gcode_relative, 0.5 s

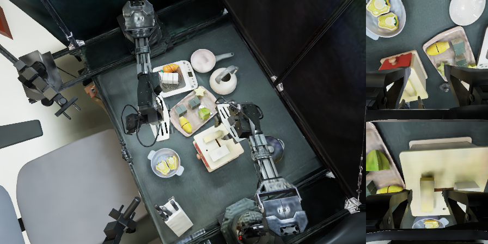R 60 -101 148, -21 -1 -98, -3 -100 1, 44. L -106 -6 218, 20 -5 -98, 27 96 1, 48. Camera -179 -246 1120, 13 24 -96, 89 -45 1

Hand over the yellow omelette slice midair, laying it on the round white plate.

T1 G91 G1 X-2.4 Y-0.3 Z-16.6 A0.0 B0.0 C0.0 S43.7
T2 G91 G1 X-0.3 Y-0.1 Z0.4 A0.0 B0.0 C0.0 S46.4
